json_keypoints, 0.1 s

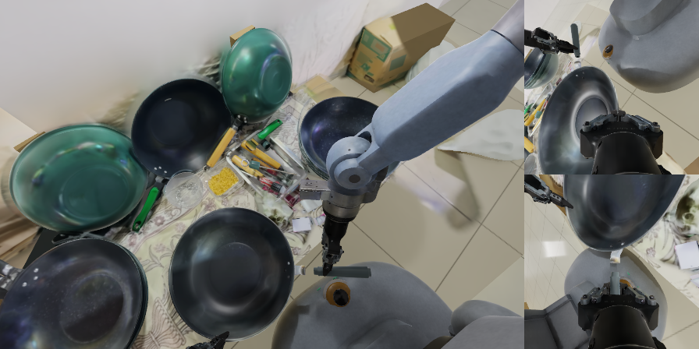R 221 11 103, -49 34 -80, 57 -57 -59, 21. L 221 290 73, 13 -65 -75, -70 48 -54, 3. Camera 271 168 746, 35 -22 -91, -51 -86 1
{"right": {"points": [279.7, -28.9, 199.2, 208.8, 23.1, 115.0, 232.4, -0.2, 90.8]}, "left": {"points": [205.0, 368.1, 162.3, 212.8, 295.4, 66.4, 229.0, 284.3, 79.0]}}

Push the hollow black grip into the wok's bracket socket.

{"right": {"points": [284.3, -25.6, 199.4, 219.9, 20.9, 109.0, 231.3, 9.6, 97.2]}, "left": {"points": [203.2, 367.8, 161.3, 211.8, 294.5, 66.2, 225.7, 284.9, 76.9]}}
